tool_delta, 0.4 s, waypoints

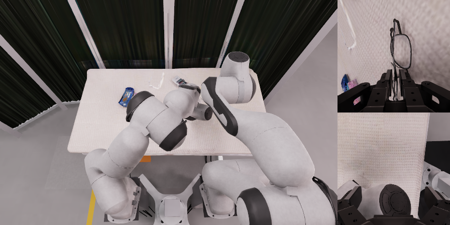R 240 826 477, 0 100 -4, 4 -4 -100, 85. L 33 1092 640, -52 67 53, 47 74 -48, 12. Camera 1122, 0 88 48, 100 0 0

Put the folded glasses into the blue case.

L501502501499500500501
